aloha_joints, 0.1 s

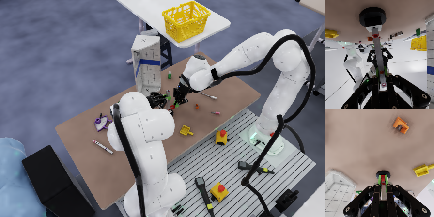R joints 12 2 26 -137 30 152 115, 419 -45 61, 4 35 -94, -99 16 1, 15. L joints -13 8 -6 -134 -92 106 -37, 429 15 160, -11 -98 -17, 99 -11 0, 19. Camera -274 578 1171, 50 -38 -78, -60 -80 0
[-0.227, 0.134, -0.109, -2.335, -1.614, 1.850, -0.650, 0.22, 0.209, 0.043, 0.460, -2.395, 0.527, 2.661, 2.004, 0.17]

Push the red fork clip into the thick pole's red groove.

[-0.227, 0.134, -0.109, -2.335, -1.614, 1.850, -0.650, 0.01, 0.209, 0.059, 0.460, -2.376, 0.506, 2.651, 1.980, 0.00]
